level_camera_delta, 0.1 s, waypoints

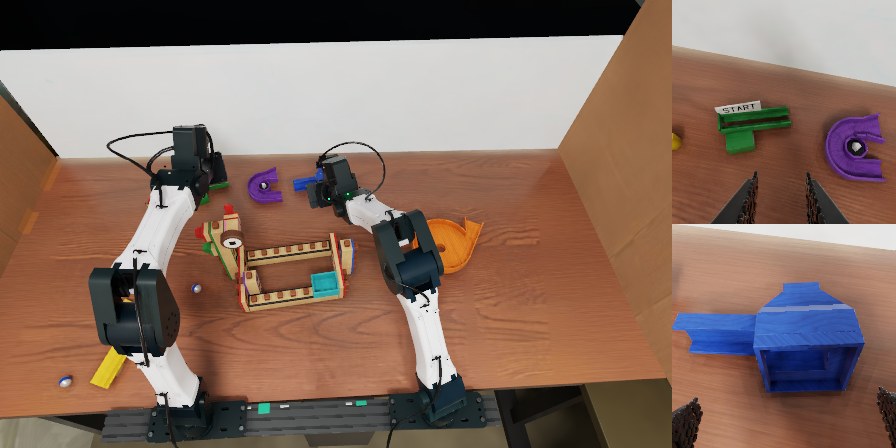R -21 882 727, -24 63 74, 95 -1 31, 89. L -305 713 651, -17 61 77, 98 -1 22, 25. Camera 964, 0 83 56, 100 0 0

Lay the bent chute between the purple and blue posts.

R505496508501503503499 L500500501501499500501
